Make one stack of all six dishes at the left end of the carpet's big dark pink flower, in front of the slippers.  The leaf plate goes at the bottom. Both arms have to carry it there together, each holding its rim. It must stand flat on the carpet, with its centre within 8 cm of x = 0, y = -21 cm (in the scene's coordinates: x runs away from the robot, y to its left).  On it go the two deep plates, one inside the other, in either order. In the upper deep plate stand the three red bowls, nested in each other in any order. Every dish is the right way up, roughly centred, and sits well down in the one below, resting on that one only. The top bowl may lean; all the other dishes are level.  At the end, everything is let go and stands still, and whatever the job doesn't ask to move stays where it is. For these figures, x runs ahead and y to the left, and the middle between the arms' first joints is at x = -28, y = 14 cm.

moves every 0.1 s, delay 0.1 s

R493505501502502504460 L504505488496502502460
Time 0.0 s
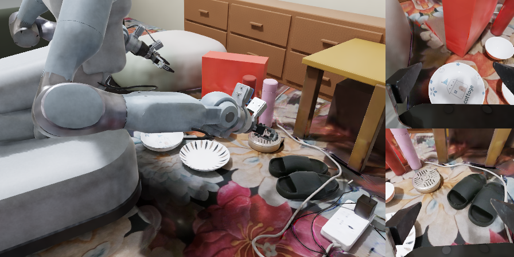C532 R560637460557559558571500430101e441570374 L481641605576561521527499404102e349577540

R486509501504504507460 L509509476492504504460
R482512501505504509460 L513510470491505505460
R481512501505504509460 L514509470491505505460
R481512501505505509464 L514509469491505505464
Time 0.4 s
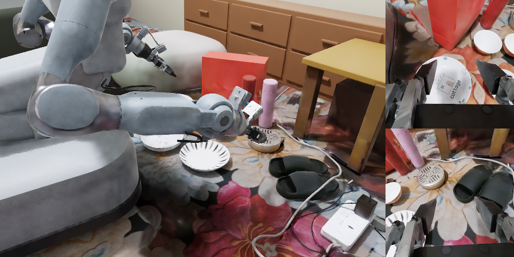C532 R553641461553561558566513426048e438570375 L484645594572569509522489403047e352578543

R480513501506505510477 L513510470491505505477e508501521
R482512501506505510490e493498500 L513511470490505505492e509500523
R482513500505505509500e494496498 L511513471491505506500
R480514500504504509500 L512512470491505505500
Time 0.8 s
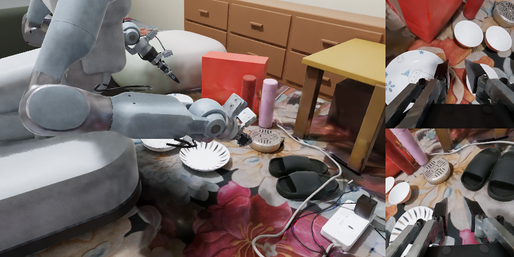C532 R546646462549563560558528423024e433571377 L488650581566575494517477404024e356577553

R479514501505504510500 L512511469490505505500e507482554
R480514501505505510500 L509514471491506507500e512479558
R481514500505505510500e495496498 L509515470492506507500
R481513501505505510500e498494495 L510514470491505506500
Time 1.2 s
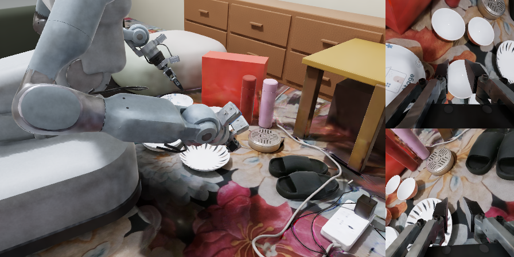C532 R538651463544565562547542423024e430570378 L493654568559577478513464408024e362573569

R480514500505504509500 L510514470491505506500
R479514501505504509500 L509514472492506506500e529491533
R479515500505504510500 L510514472492506506500e532492530
R480514501505505510500e501495494 L510514474492505506500
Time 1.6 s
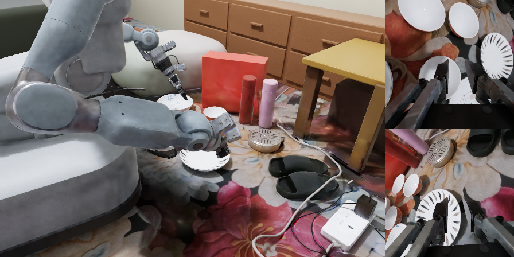C532 R530656464539566565536554424024e428569377 L497659555551578463510452413024e373570581

R481514501505505510500e504493491 L510514473491505506500
R479515500505503510500 L511513471490505506500
R479515500505504510500 L511514472491505506500
R480515500505505510500 L510514472492505506500
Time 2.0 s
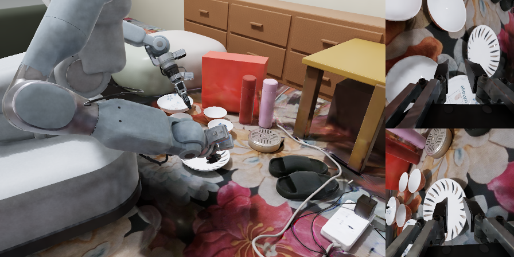C532 R523661464534565567523564427024e429568376 L502664542541575449509441420024e387570588

R480514501505505510500e504494493 L510514472492505506500
R488508500503503506500e511491487 L506509485495503503500
R487509499501501505500 L505508488496503503500
R487509501503502506500 L505509485495503504500e528497504
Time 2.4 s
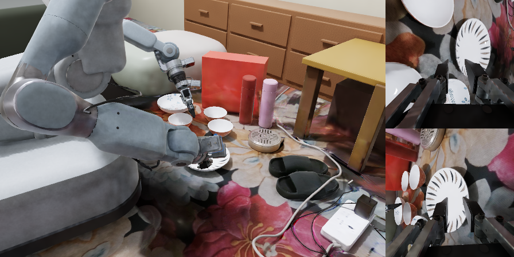C532 R517664465531565570512570429024e429566374 L504667533534572440509434426024e400570590

R486509501503503506500 L508508482495503503500
R492506500502502503500e509494491 L503506493498502502500
R493504501502501503500e513492488 L502505494498501502500e517495504
R492506498501500503500 L503504492497501502500e520493505
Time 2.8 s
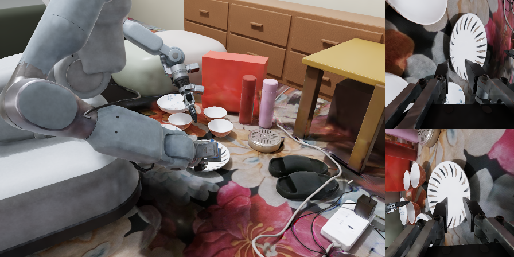C532 R514666465529564571506573432024e430566373 L506669527530569434509429430024e408569591

R492505500501501503500 L503505492498502502500
R494504500501501503500 L502505494498502502500
R494504501501501503500e508496494 L503504494498501501500
R495504501501501502500e510495492 L503504495498501501500e518492505
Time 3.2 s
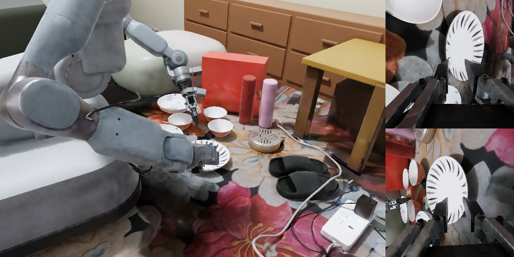C532 R511668465528564572501575433024e431565372 L508671524527568431509427432024e414568591

R495504500501501502500 L502503494498501502500e521489506
R496503501 L501504497500502502500
R498501501 L501502498
Re504498497
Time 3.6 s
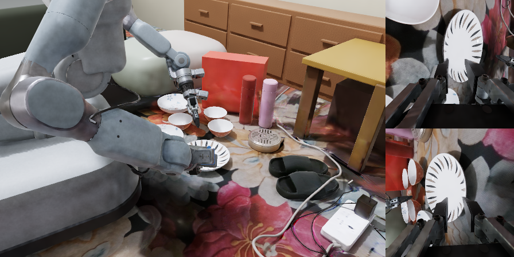C532 R510669465528564572500575434024e433564371 L508671522525567430509426433024e419566592

Re505498497
hold
hold
hold
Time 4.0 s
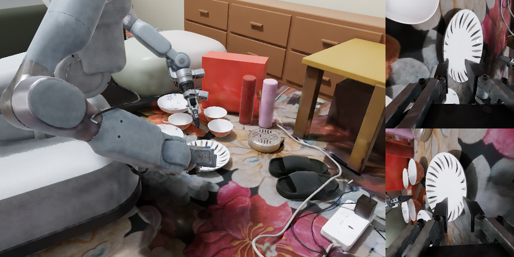C532 R510669465528564572499575434024e435565371 L508671522525567430509426433024e420567591

hold
R501511503 L501512497
R502523506 L503524494499500499500
R502526508 L502528491
R503523508 L500526494e518504490
R503518508 L501520495e518500493
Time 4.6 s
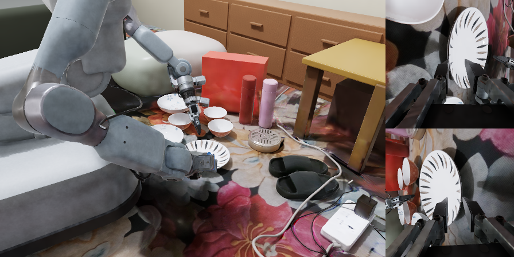C532 R511678468528563572500575434024e437569374 L510680518526565429509425435024e424570587

R501510505e509506503 L501512499
R501507506e509504502 L502508497
R502507506 L503506495
R502507507 L502506493e511499497
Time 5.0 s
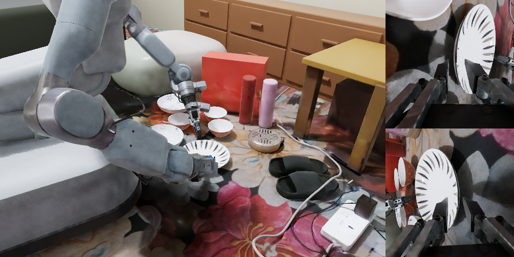C532 R512681471528563572500575434024e440572376 L511684517525566429508425434024e429570585

R501506506 L500507494e512497498
R501506505 L501507497
R502505505 L502505496
R501505506 L502505496
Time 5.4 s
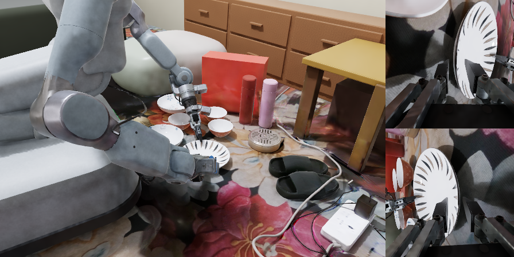C532 R513683473528563572500575434024e441574378 L512686514525566429509425434024e432570583

R501504505 L501505496
R500503502 L499504498
L499502499e505497501
Le504497501
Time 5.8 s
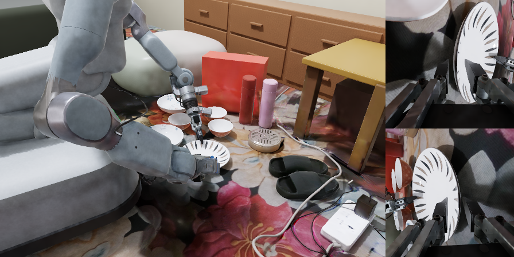C532 R514684474528564572500575434024e441575379 L512687513526566429509425434024e433571582

hold
hold
hold
hold
R500500501500500501476 L500500500500500500476
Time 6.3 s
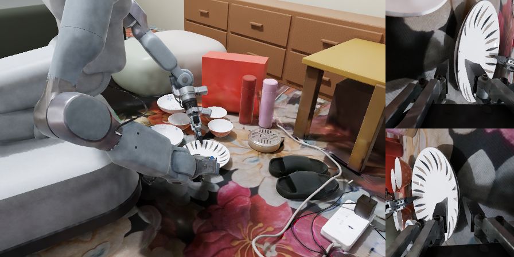C532 R513684474528564572500575434024e441575379 L512688513525566429509425434024e434570582

R500500501500500501476 L500500500500500500476
R500500500500500500486 L500500500500500500486
R500498501 L500499499
R501498501 L501498499
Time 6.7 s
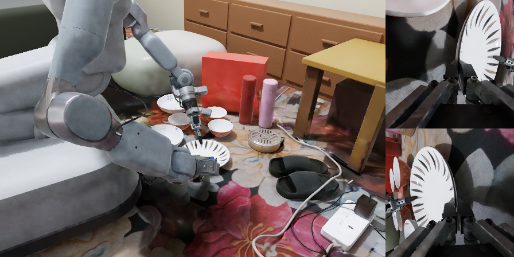C532 R513685473527564572499575434004e441574379 L512688514525566429509426433005e433569584

R501498501 L501499499
R501483501 L500484498
R501468501 L500469498
R503473501 L502474498
R504488501 L503489498
R501497500 L500498498
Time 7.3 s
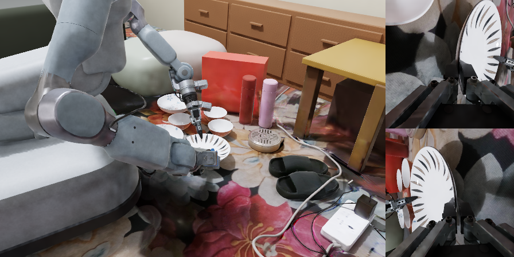C532 R513677473527564572499575434005e440571375 L512680514525566430509426433005e431567587

R500498500 L500499498
R500498501 L500499498
R500498501 L500499498
R501498500 L500499498
R501498500 L500499498
R500498501 L500499498
R500498501 L500499498
R501498500 L500499499
R501498500
R500498501
R500498501
R501498500
R501498500
R501498501
R501498501
R500498500
R501498500
R501498501
R501498501
R501498501
R501498501
R501498501
R505499489501498500496 L502500488500498500496
R509500477501496500496 L504501476500496500496
R512502470500495500496 L504502469500496500496
R512502471500495500496 L504502470500496500496
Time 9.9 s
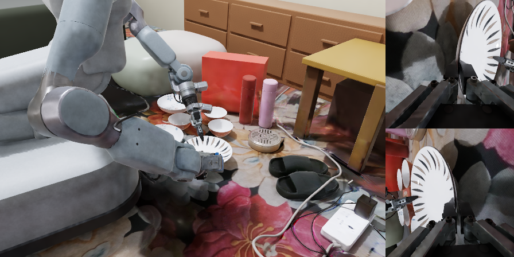C532 R516677466524563574502575434005e445569372 L513681506528566430512425434005e430569585

R512502471500496500496 L504501470500495500496
R512502471500496500496e527487487 L504501469500495500496
R512502471500495500496e529486487 L504501469500496500496e502508490
R512502471499495500496 L504501469500496500496e502509489
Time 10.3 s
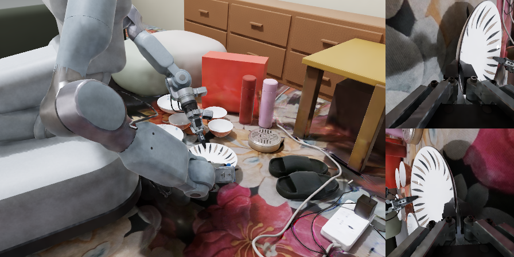C532 R522677454519563575507576435005e453565368 L516681494534566432517425436005e429573581

R511503471499495501496 L502502469501496500496
R510503471500495501496 L502503468501496500496
R512502471500495500496 L503502468500496500496
R511502472500495500496e525491497 L503502469500495500496
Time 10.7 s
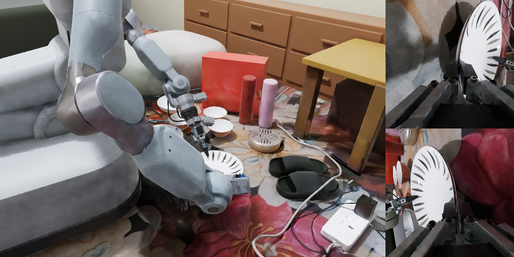C532 R526678442513564576512575435005e462562366 L517682481538566435521425437005e430577576

R507501483e520492497 L501501481
R506502485500498501496 L501501483500498500496
R506502485500498500496 L502503483
R507502482500498500496 L502503480500498500496
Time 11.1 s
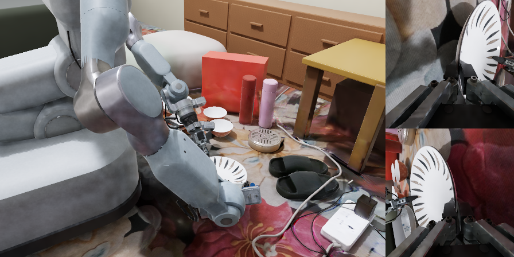C532 R529679434510564576514575435004e469560366 L519682473541566436524425438005e430580571

R504502490 L500503488e495508489
R503505494 L499506493e495507490
R502507496500499500496e512502504 L500508495501499501496
R502508497e512502505 L499509495
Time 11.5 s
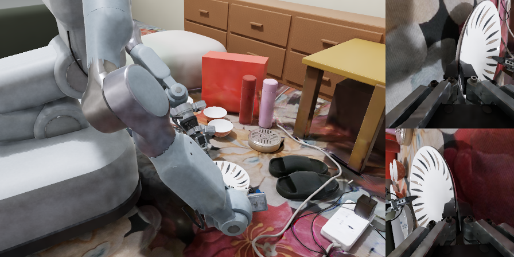C532 R530681431509564577515575436004e471561367 L519684470542566437525425438005e430583567

R502507497 L499508495
R502506498 L499508496500499500496
R501506498500499500496 L499509496
R501507497 L499509496
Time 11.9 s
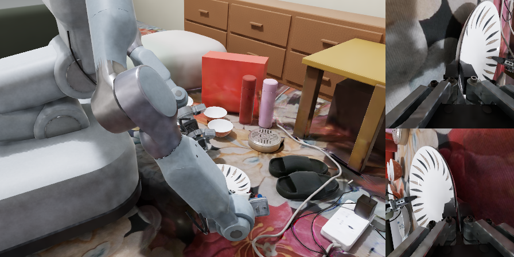C532 R531683429508564576516575435004e474562368 L519686468543566438526425439005e430584564

R501504499 L499506498
R500502501 L498504499
L498502500
L498502500
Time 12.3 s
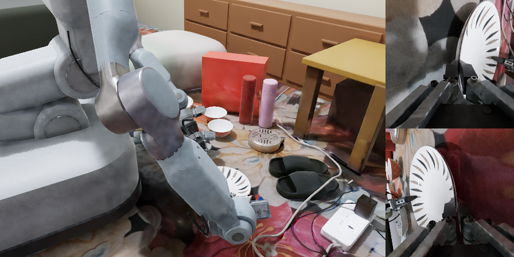C532 R531685429507564576516575436004e475563369 L520687467543566438526425439005e430585563

L498502500
L498502500
L498502500
L498502500
L498502500
L498501500
L499501500
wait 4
R500499501501500500519 L499501500501500500518
R500499501501500500519 L499501500501500500518
R500501498500500500514 L500499499500500500514
R499503495 L501501503
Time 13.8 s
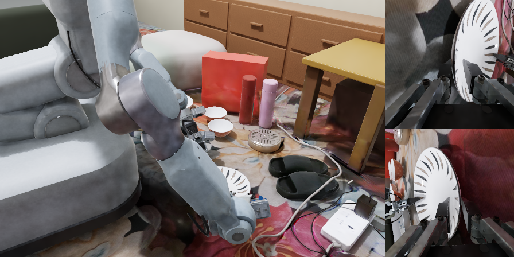C532 R531683430507562578516576438021e475563370 L519687466542566437525425439021e430585563

R499503494 L501503505
R499504494 L501503505
R499504494 L501502505
R498497486 L495493513
R497491479 L490485521
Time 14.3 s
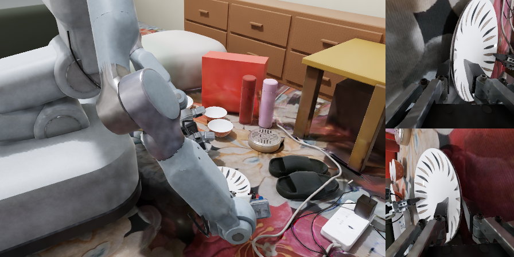C532 R531683430507562578516577438022e475561368 L518686467542566437525425439022e428584565

R496482479497500500500 L491472526500493501500
R494478486496499500500 L493463526500488502500
R488475500495498501500 L490467524499487503500
R485474511495498502500 L488475525499486503500e462497515
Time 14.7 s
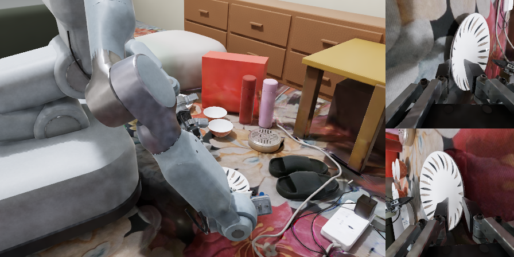C532 R530674426508565576516574435022e474553362 L514674477548567443536426443022e419581574

R488484510497498502500e505474488 L493488519500491502500e474500506
R488493510497498501500e507482493 L491496520500493502500
R484498510495499501500 L490499531501491502500
R480498517496499501500 L485503539501489504500
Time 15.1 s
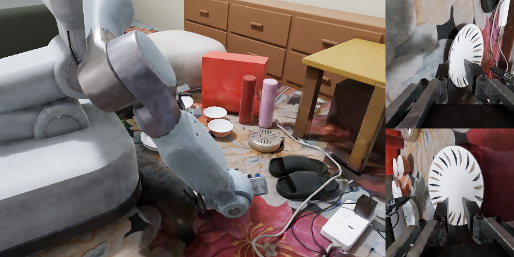C532 R525668432506568573515572432022e474545358 L510671485553568450545427448022e408580578

R481500517497498501500 L485502535501488504500
R483501517497499501500 L486501535501488503500e470494506
R484502516496499501500 L485502534500489503500e470494505
R482502517496499501500e502497499 L485503537501488503500
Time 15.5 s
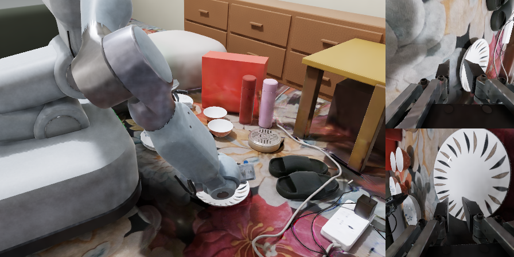C532 R519668441504570571515570430022e473543357 L504671498557571458556429457022e397577582

R483501518497499501500 L485502537501488504500
R482502517496498501500 L484502535500489504500
R484502517496499501500 L486501536501489503500
R483502518497499501500 L485502537501488503500
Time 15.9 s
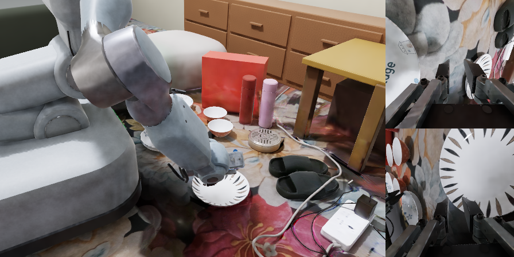C532 R512668450502573568515567428022e473543357 L498671511560573468565432466022e388573584

R483502518497499501500 L485502535501488503500e476491501
R484502518496499501500 L484502536501489504500e476491501
R484502518496499501500 L484502536500489504500
R483502518497499501500 L485502538501488503500
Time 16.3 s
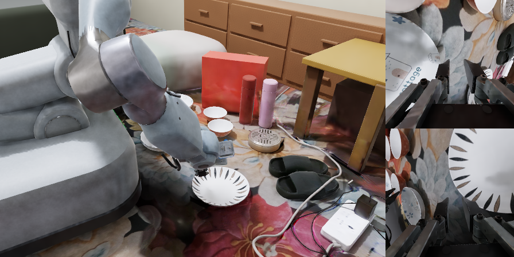C532 R506668459500575566515565425022e471546358 L492671524561576477572435478022e379570586

R483502517497499501500 L484502537501488503500
R483503517496499501500 L484501535501489504500
R483503518496499501500 L485501537501489503500
R483502518497499501500e500509505 L485501536501489503500
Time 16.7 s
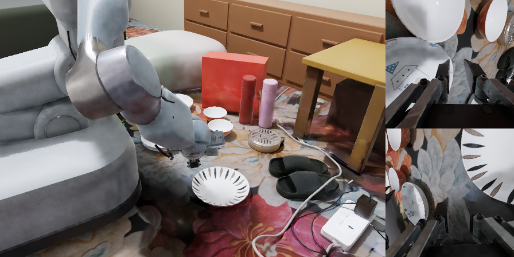C532 R500668468499578563515562423022e469551360 L487671536561578487577438490022e373565587

R483502517497499501500e500509505 L483502537501489504500
R484503516496499501500 L484501536501489504500e483491499
R483502518496500501500 L484501537501489503500e483491498
R484502518497499501500 L483502536500488503500
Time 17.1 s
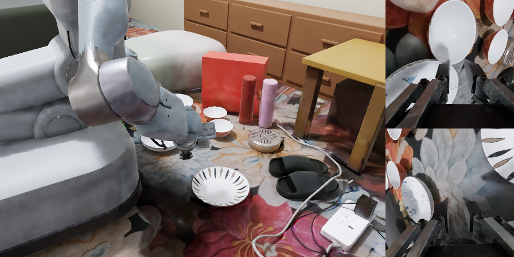C532 R493668476498580560514559421022e467556363 L481671549559581496581441503022e368561588

R483502518497499501500 L483502538501488504500
R485504516496499501500 L484501537501489504500
R484503517496499501500 L484500536501489503500
R484503516496499501500 L484500537501489503500
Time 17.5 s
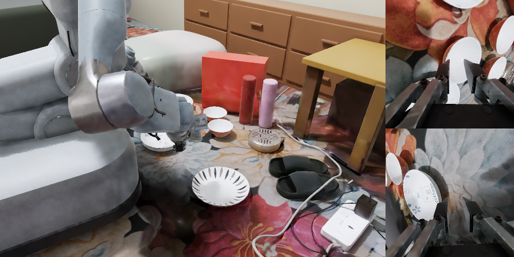C532 R487668485495582557514557419022e465563367 L475672562555583505582445516022e364557588

R483503517497499501500 L483501536501489504500
R484503516497499500500e499514512 L484500538502489503500e488494496
R484503516496499500500e500514513 L484500536501489503500e487496494
R490503508497499500500 L488501523500493503500
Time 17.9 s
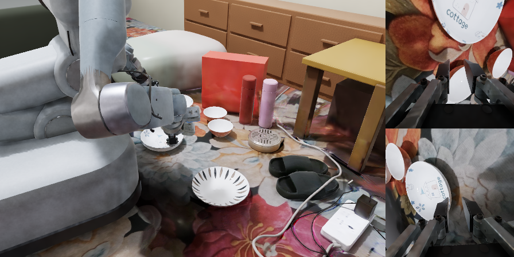C532 R481668494494584554514554417022e463569372 L469672575550585513580448529022e360554588

R492503507498499501500 L490501522501494502500
R492505505496500500500 L488501525501492503500
R490504508497500500500 L487501527501493503500
R493504502 L493501518501496502500e492502492
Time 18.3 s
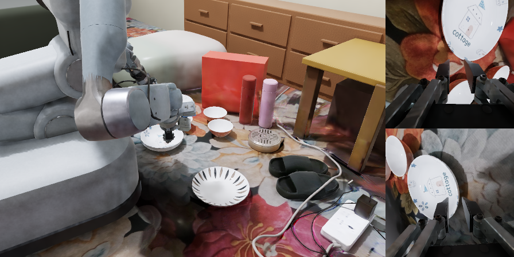C532 R477668499493584553514554417022e462573376 L466671582547587517579450536022e358553587

R496505499497499500500 L493501515501497502500e491505489
R496505500497499500500 L492501513500495501500
R495504502 L493500516501496501500
R496505498497500500500 L493501513501497502500
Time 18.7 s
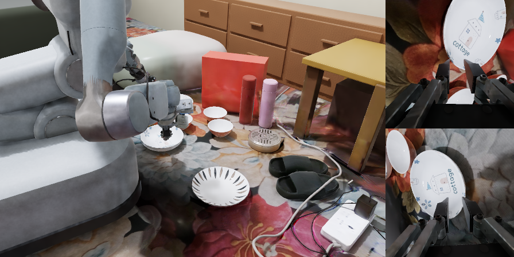C532 R475668502493585553514553417022e462575379 L464672585545587519577451540022e355554584

R496506497497500500500 L494501513501497502500e495503493
R496505499e505502503 L494501513501497502500e494504491
R496505499e505502503 L494501512500497501500
R497505496497499500500 L494501512501497501500
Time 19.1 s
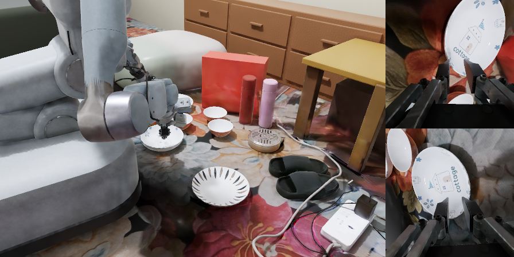C532 R474668504493585552514553416022e462576380 L463672588544588521577452542022e354555583

R499506495497500500500 L495501510
R500505495 L497501507
R499505493 L498500506
R500505493 L498500505
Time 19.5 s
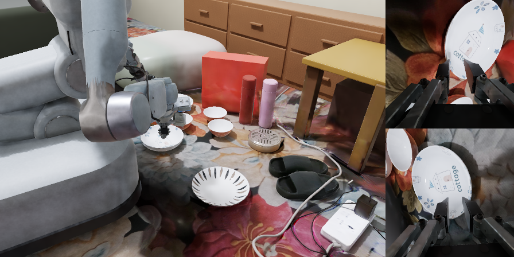C532 R474668504493585551514552416022e462577381 L462672589543588522576452543022e354555582

R499505493 L498500505e498501497
R499505493 L498500505
R499505493 L497501504
R499505493 L498501504
R499505493 L498500504
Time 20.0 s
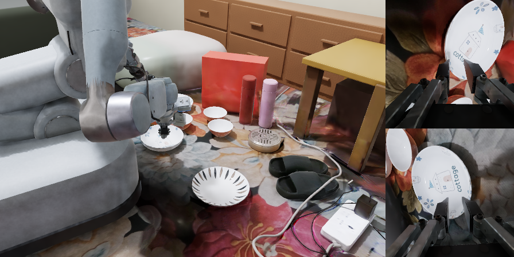C532 R474668504493586551514552416022e462577381 L462672589543588522576452543022e353556582

R500504494 L498500505
R500503496 L498500505
R500502498 L498500505
R500502498 L498500505
